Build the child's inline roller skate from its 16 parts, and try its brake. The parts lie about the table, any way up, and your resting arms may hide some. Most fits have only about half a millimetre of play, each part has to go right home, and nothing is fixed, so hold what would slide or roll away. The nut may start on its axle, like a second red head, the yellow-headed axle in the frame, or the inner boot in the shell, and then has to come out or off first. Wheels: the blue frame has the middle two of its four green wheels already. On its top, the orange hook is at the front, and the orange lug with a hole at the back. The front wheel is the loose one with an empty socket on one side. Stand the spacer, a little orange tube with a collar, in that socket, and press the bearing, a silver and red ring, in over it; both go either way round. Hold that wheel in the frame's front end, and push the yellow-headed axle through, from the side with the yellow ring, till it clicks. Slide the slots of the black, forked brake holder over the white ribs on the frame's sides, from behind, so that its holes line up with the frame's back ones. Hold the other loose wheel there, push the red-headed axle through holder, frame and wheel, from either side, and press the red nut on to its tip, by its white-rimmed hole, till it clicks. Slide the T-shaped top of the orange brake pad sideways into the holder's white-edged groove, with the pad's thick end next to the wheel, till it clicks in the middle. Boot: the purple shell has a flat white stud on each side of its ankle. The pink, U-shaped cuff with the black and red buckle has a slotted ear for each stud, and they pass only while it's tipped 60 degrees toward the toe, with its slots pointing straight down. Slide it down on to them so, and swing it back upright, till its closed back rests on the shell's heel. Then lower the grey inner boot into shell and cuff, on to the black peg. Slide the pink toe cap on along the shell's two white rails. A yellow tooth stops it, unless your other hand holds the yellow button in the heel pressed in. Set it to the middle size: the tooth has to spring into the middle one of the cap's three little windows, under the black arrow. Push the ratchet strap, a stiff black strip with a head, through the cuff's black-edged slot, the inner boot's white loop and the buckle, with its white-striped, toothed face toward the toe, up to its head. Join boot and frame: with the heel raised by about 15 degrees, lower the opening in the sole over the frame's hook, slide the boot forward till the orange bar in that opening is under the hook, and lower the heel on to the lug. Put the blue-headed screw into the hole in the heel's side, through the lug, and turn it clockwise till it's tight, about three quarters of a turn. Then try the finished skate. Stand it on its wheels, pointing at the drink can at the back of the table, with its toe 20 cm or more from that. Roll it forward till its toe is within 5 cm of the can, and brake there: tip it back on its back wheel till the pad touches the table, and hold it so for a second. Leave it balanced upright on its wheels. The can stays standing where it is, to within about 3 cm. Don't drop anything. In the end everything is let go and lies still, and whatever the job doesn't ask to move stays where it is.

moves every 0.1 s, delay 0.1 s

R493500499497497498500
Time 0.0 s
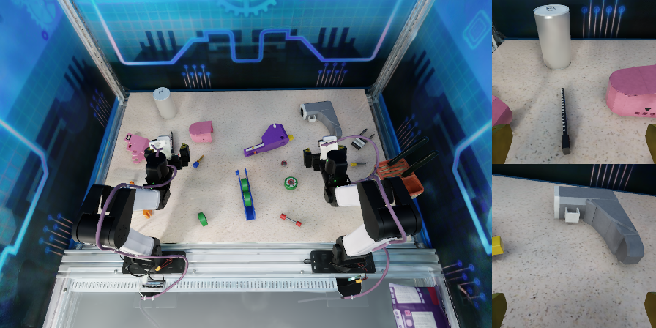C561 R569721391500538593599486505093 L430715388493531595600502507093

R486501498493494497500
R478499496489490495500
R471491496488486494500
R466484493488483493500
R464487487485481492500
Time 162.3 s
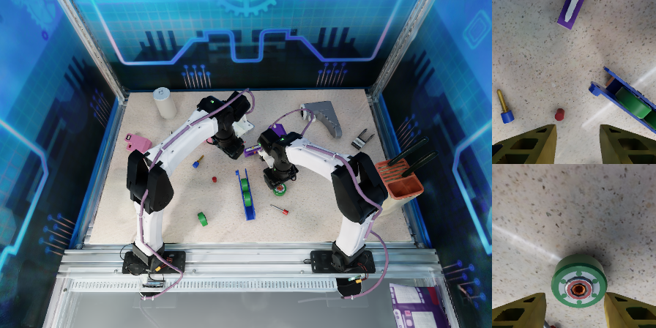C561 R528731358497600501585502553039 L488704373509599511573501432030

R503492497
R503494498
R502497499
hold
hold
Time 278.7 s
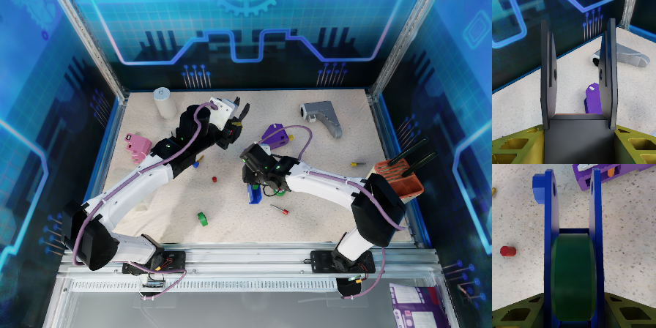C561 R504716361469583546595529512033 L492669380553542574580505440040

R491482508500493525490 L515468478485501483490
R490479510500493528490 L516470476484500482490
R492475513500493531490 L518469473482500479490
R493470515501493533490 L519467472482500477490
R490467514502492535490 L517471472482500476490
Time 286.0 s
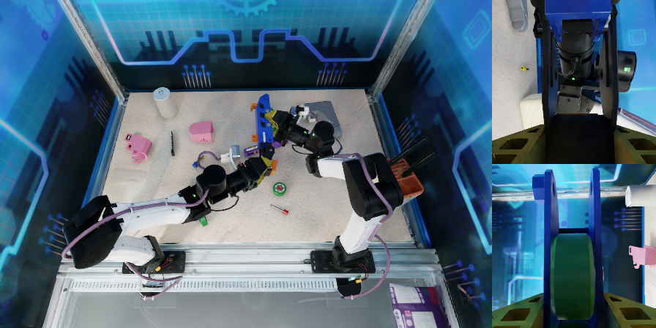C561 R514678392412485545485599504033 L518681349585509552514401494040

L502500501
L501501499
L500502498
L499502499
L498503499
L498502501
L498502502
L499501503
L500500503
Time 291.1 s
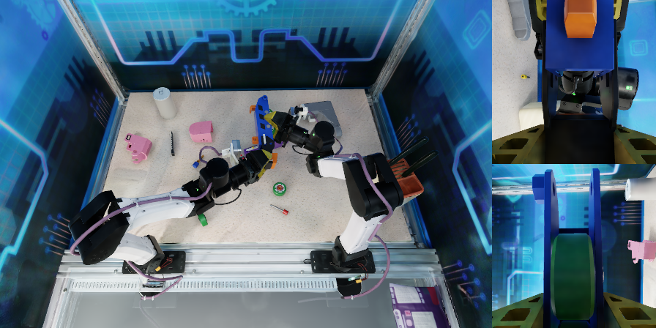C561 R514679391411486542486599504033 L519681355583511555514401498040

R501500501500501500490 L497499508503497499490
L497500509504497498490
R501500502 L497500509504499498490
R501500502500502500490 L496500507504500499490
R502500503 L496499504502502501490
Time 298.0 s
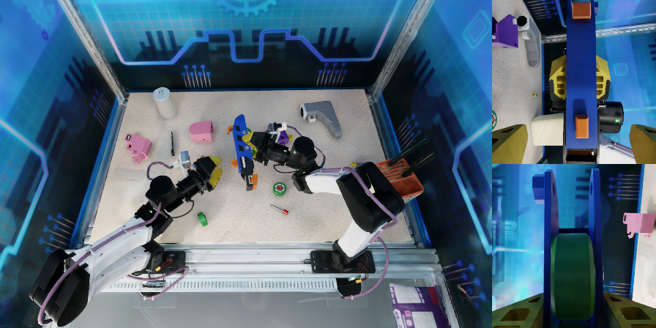C561 R496682373407490534492599508033 L482684351576501564508401493071

R497496486 L506493505503500498500
R496496485501499498490 L506491505503500497500
R496497485 L506488506504500497500
R499497487 L505487505504500497500
R501497490 L504486504504500497500
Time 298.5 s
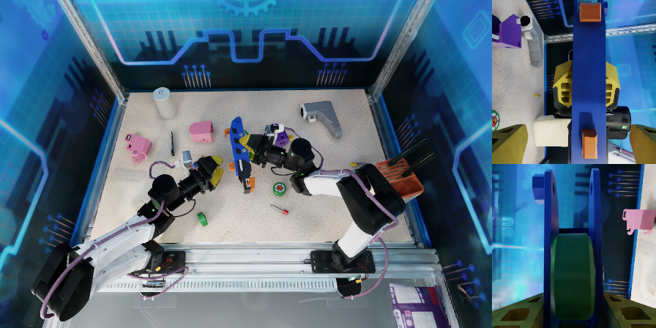C561 R494682370406490533493599509033 L483686353576503564509401494071

R503498491 L504484503504500496500
R503498492 L504485503504500497500
R503497492 L504485503504500497500
R502497492 L504486503504500497500
R502496493 L503486503504500497500
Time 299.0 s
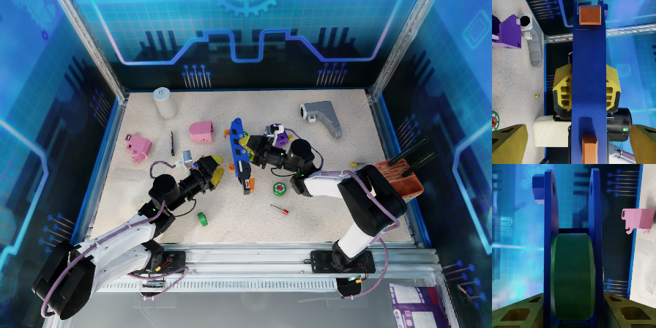C561 R494682370406491534494599509033 L483686353576502564508401493071

R500498495 L503486502503500497500
R500501498 L502490501502500498500
R500503500 L501495500
hold
L500502500
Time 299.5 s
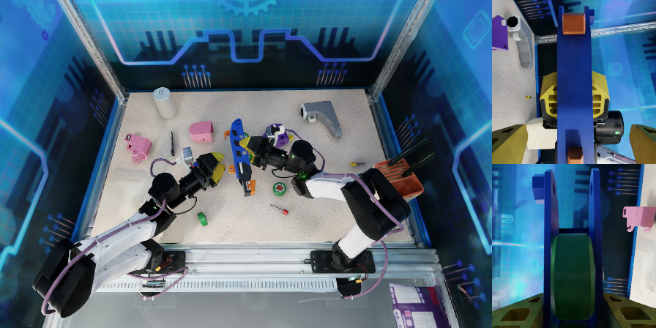C561 R495681368406491533494599509033 L484682353577498564505401490071

L500502500
L499502500
L499502501
L499502501
L499502501
L499502501
L499502501
L499502501
L504502504
L508502507
L511502511
L512500511
L512495510
L512491509503500497500
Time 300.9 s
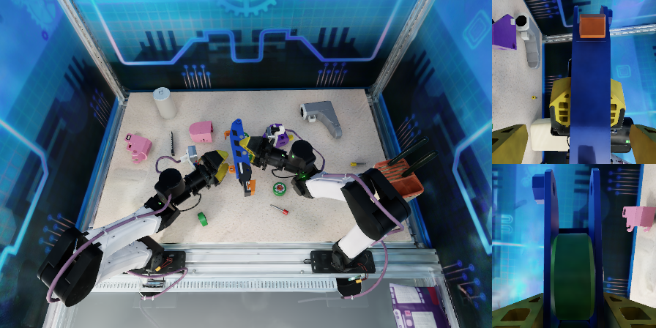C561 R495681368406491533494599509033 L487685357577502564508401494071

L511490509504500497500
L510490508504500497500
L507491505503500497500
L507491504503500497500
L507491504503500497500
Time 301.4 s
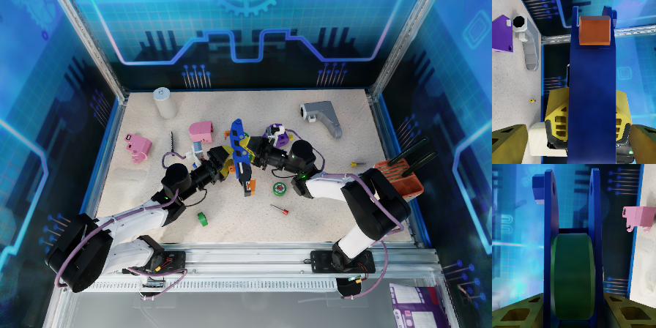C561 R495681368406491533494599509033 L491684360577502564508400494071

L507493505503500498500
L507494505503501498500
L508494505503501498500
L508494504503501498500
L506494502503501498500
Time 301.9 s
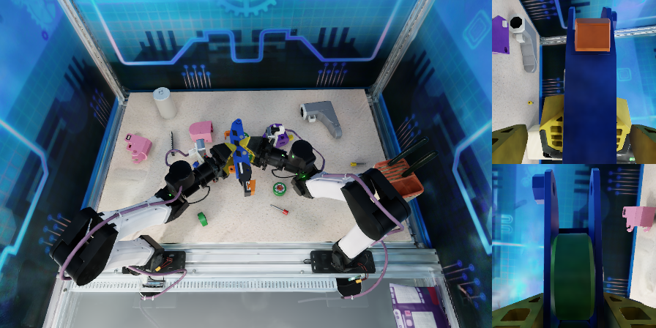C561 R495681368406491533494599509033 L493684362576502564507400494071

L503494500503500498500
L502494499503500498500
L502494499503500498500
L502495499503501498500
L502496500
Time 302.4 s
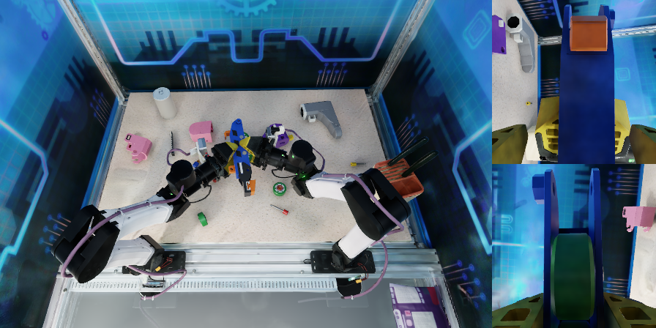C561 R495681368406491533494599509033 L494683363577500564507400493071

L501498500
hold
L500500499500500500460
L500501499500500501460
L500502499499500501467
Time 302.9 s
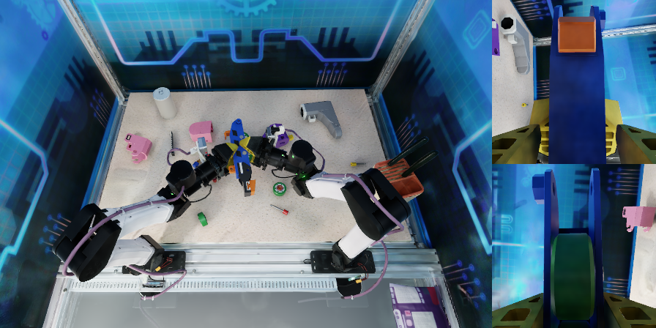C561 R495681368406491533494599509033 L494682363577498564505401491043

L500501499500500501487
L500501499500500501487
L500501499500500500487
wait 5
R500500500500500500522
R500501500500500500522
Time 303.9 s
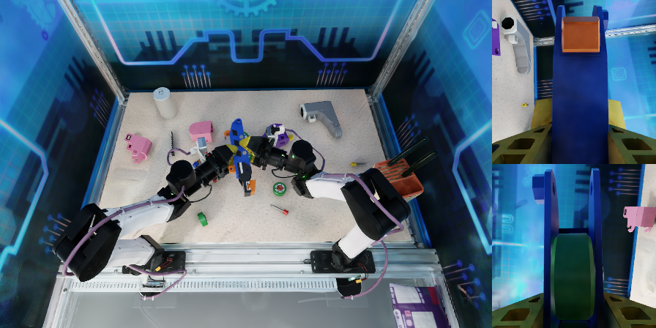C561 R495681368406491533494599510035 L494683363577498564505401491033

R500501500499500500517
R499505500 L498498501
R499506500497500498500 L498497501
R499506501 L498497501
R500506501 L498497501
R500506501 L498497501
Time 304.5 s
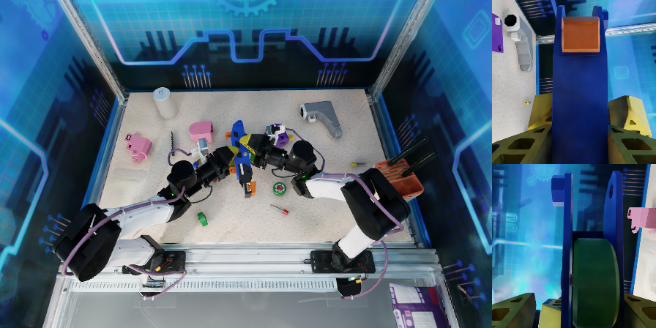C561 R495680368406489533492599511053 L495684362577500564506401492033

R509506497 L499496501
R518506493 L500496500
R517504492 L500496500
R520498490 L500496500
R518491488503497502500 L500496501
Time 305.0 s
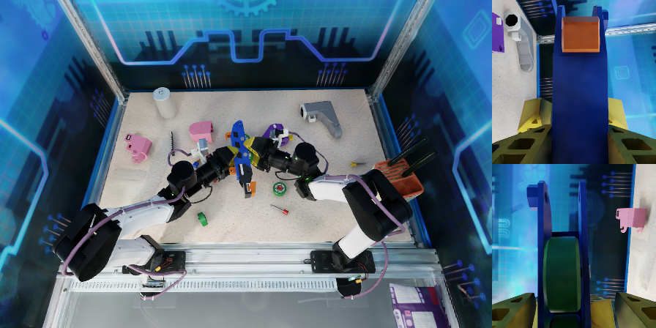C561 R498684368407493535495600507053 L495684362577500564506401492033

R519492486503497502500 L500496500
R516492486503497502500 L500497500
R513490486504497502500
R511488487505497502500
R511487488505497502500
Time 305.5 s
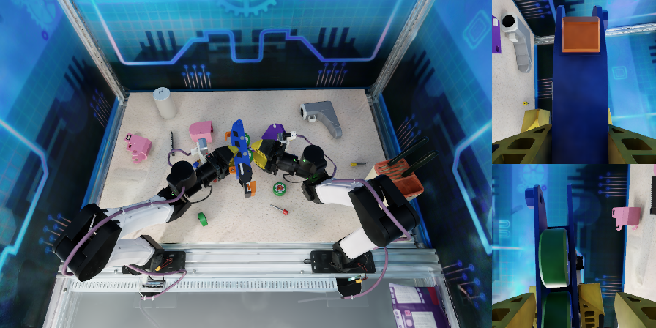C561 R504685366407494536496600505053 L495683362577498564506401491033

R511488488505497502500
R511490488504497502500
R510491489504497502500
R507491490504497502500
R504489491505498502500
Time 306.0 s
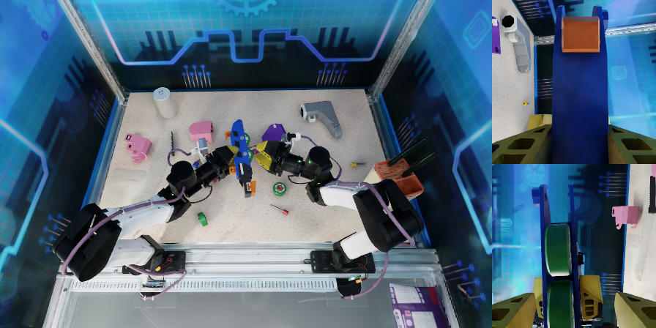C561 R507685365407494535496600505053 L494683362577498564505401491033

R503488491505498502500
R503488491505498502500
R502489493505498502500
R501494496503499502500
hold
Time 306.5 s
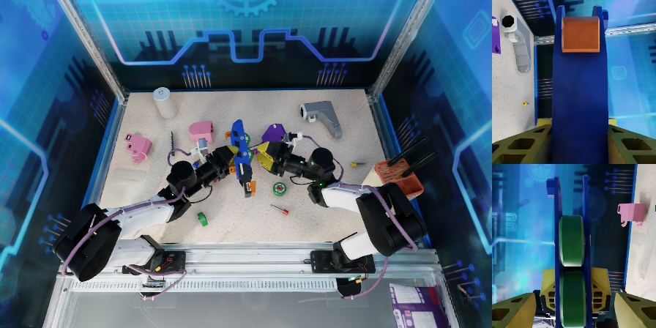C561 R508682363406491533494599509053 L494683362577498564505401491033

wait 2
R500502501
R500502502
R500502502
R500502501
R500502501
R500502501
R500502501
R503507500500503495518
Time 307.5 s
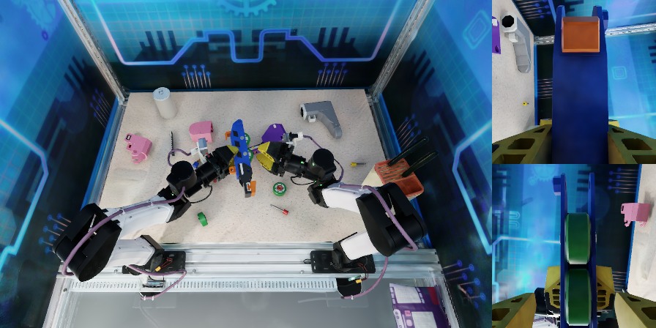C561 R508682362406490533493599510053 L494683362577498564505401491033

R506512499500505492518
R509519497501508486510
R512523497502511482500
R514529499503512477500
R514535499502512473500
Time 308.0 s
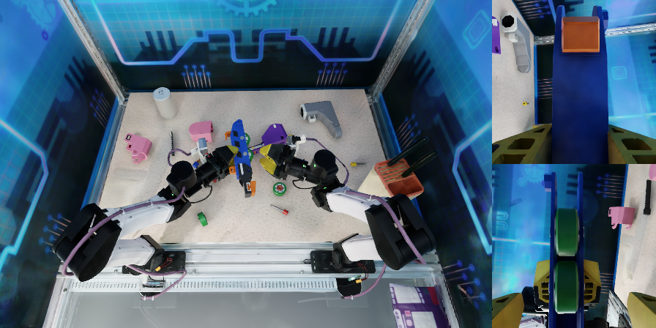C561 R511684361407498537503599513070 L494683362577498564505401491033

R515540500501510470500
R515542498500509468500
R514540497501506467500
R513533497502504467500
R512525498504502467500
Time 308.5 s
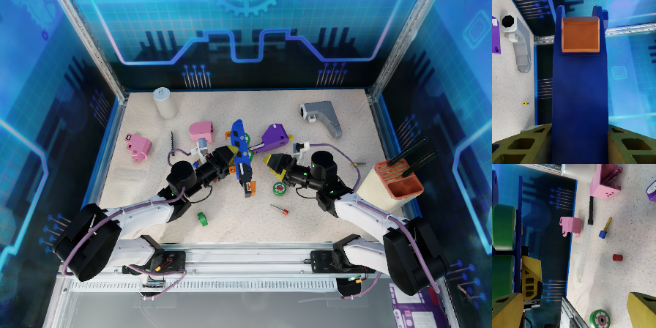C561 R516698359416527547536593512070 L494683362577498564505401491033

R512522497505500468500
R513521496505498468500
R515522496504496468500
R514519496504495468500
R514519496504493468500
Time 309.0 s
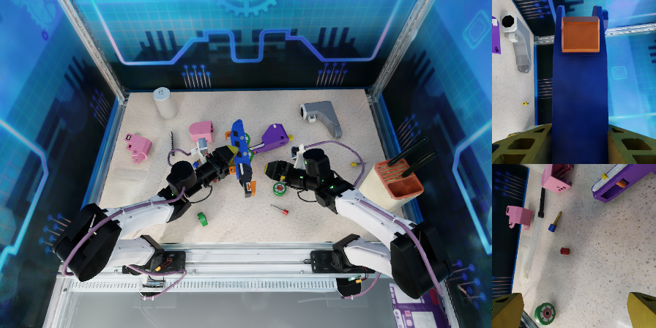C561 R521708358430554547567572516070 L494683362577498564505401491033

R513521495502492467500
R515524494501491467500
R515522494501490468500
R516521494501489468500
R516519494500487469500
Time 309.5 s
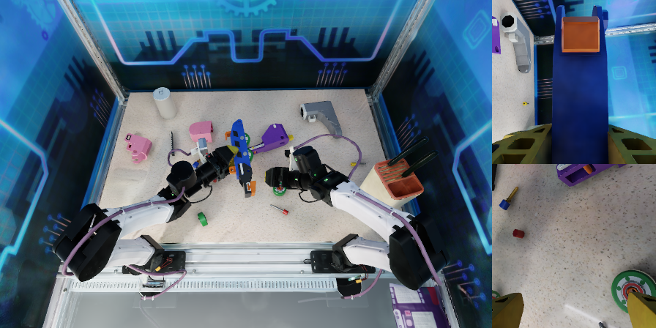C561 R524715356446573542584548524070 L494683362577498564505401491033

R515518494500486469500
R515516494499486471500
R514514494499487473500
R513510494499489478500
R512508495499490480500
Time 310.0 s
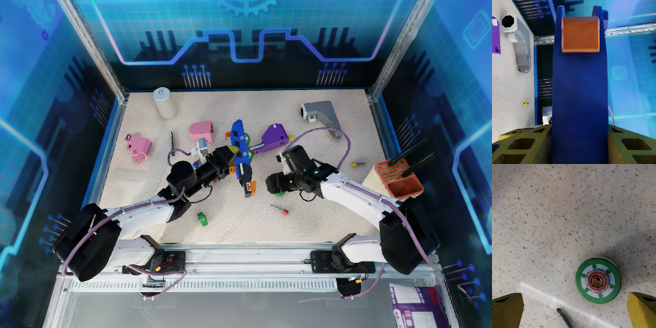C561 R528723355465587535590522537070 L494683362577498564505401491033

R510506495499490482500
R509505496499491483500
R509505496499491484500
R509505496498491484500
R507502497499493487500
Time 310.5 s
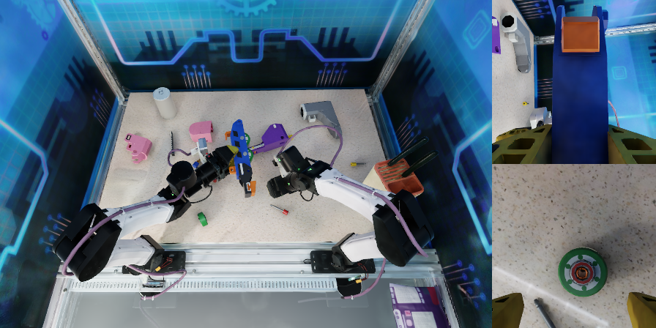C561 R530726354475592531589508545070 L494683362577498564505401491033

R506500497499495490500
R505497497499497493500
R504497498499497494500
R503496498499498494500
R503496498499498494500
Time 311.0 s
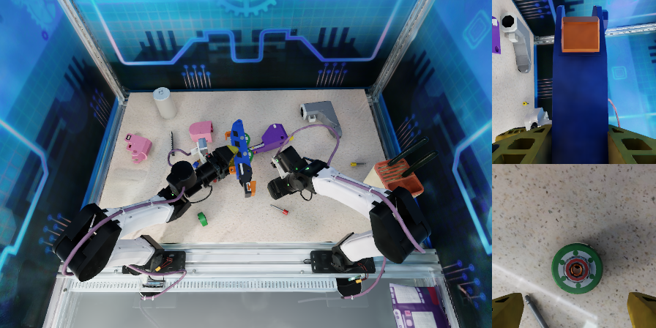C561 R531727353479593530587504548070 L494683362577498564505401491033

R503498498499498495500
R504501497499499496500
R504502497
R501501498
hold
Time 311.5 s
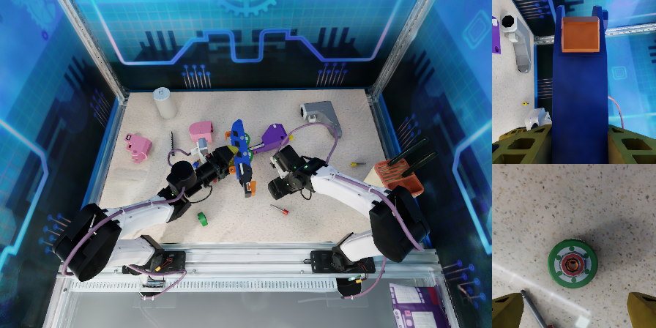C561 R532727353484594529587500550070 L494683362577498564505401491033

hold
hold
R499499501
R499499501
R499499501
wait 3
R497509504
R496518506
R496517506
R497521505
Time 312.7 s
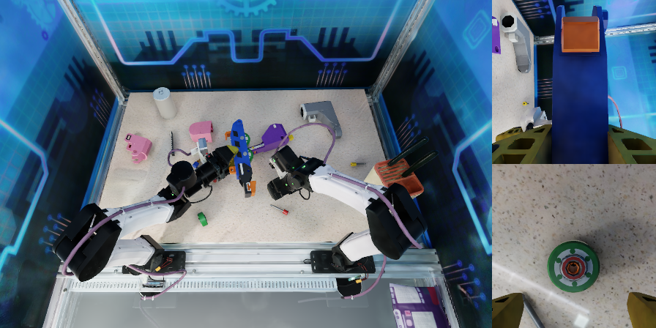C561 R531729354484594529587499550070 L494683362577498564505401491033

R498522503
R500523501500500501500
R501523500
R501519501
R501518501
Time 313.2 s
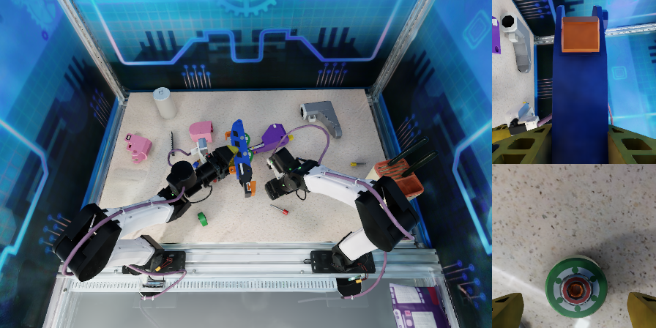C561 R529734356483594530587500550070 L494683362577498564505401491033

R502517500
R502517498
R502518498
R503519498
R504517497
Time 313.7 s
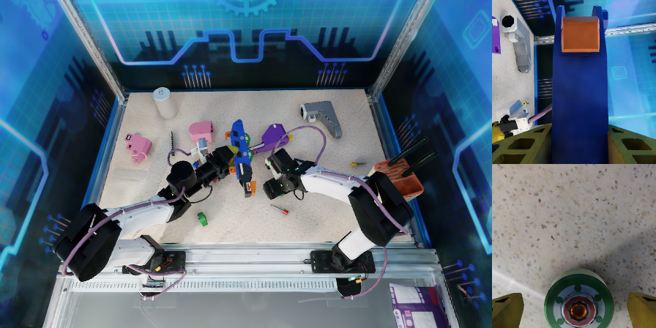C561 R528737358482594531587500550070 L494683362577498564505401491033

R504513496
R504510495
R505510495
R506510494
R506510494
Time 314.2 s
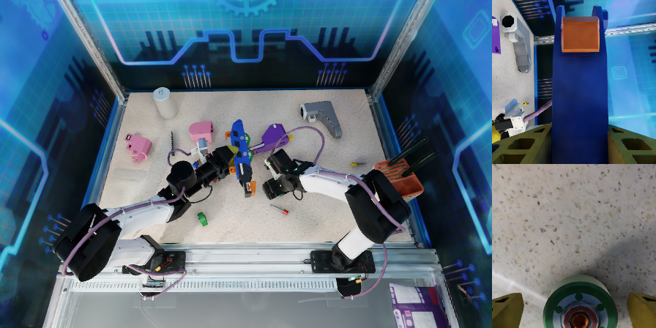C561 R528738358482593531587500550070 L494683362577498564505401491033

R504509494
R502505497
R500502500
hold
hold
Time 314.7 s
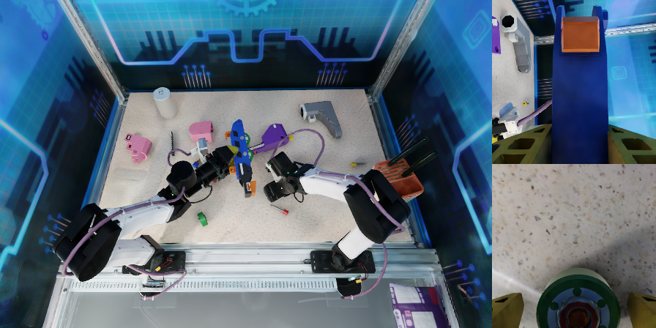C561 R529741357483594530586499550070 L494683362577498564505401491033

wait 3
R501501498
R502502498
R502501498
hold
hold
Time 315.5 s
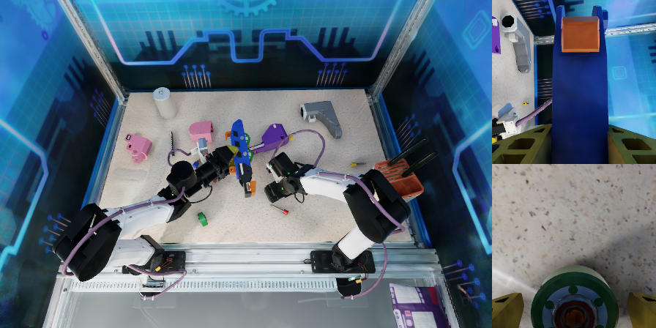C561 R530741356483594529586499550070 L494683362577498564505401491033

hold
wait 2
R499499500501500500466
R500500500500500500466
R500491500500500500481
R500483500500500500488
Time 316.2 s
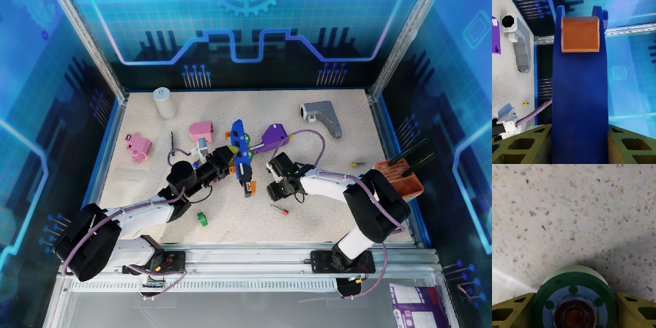C561 R529741356483594529586500550050 L494683362577498564505401491033

R500477500500500500488
R499470501501500500488
R497471504
R496477505
R497484503
